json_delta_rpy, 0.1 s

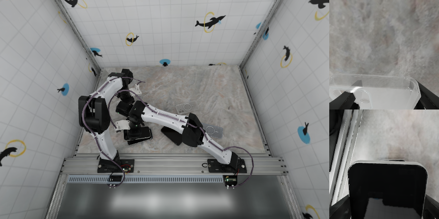R 159 218 92, -18 36 -92, 96 26 -9, 71. L 375 272 80, 6 13 -99, -82 -56 -13, 52. Camera -120 2 852, 49 3 -87, 0 -100 -4

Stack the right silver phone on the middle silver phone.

{"right": {"position": {"x": -0.3, "y": 0.5, "z": -5.1}, "rotation": {"roll": -0.7, "pitch": -0.2, "yaw": 0.2}, "grip": 0.59}, "left": {"position": {"x": 2.4, "y": 0.6, "z": -8.1}, "rotation": {"roll": 0.0, "pitch": 0.5, "yaw": -0.2}, "grip": 0.12}}
